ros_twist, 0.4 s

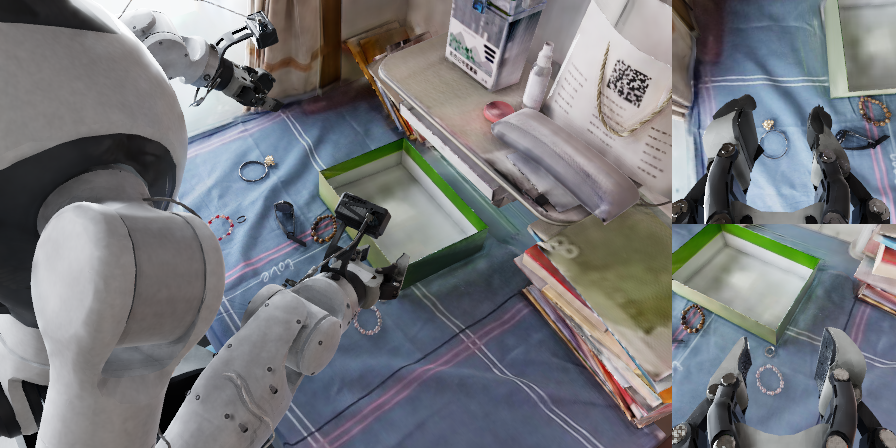R 347 -165 190, 85 33 -41, 39 -92 7, 59. L 390 250 200, 73 -10 -67, -13 -99 0, 41. Camera -24 -572 920, 37 53 -77, 83 -56 1

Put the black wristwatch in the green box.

right_twist: {linear: {x: -0.008, y: 0.137, z: -0.048}, angular: {x: -0.20, y: 0.26, z: 0.43}}
right_gripper: {position: 0.058}
left_twist: {linear: {x: -0.119, y: 0.023, z: -0.084}, angular: {x: 0.02, y: 0.28, z: 0.06}}
left_gripper: {position: 0.040}
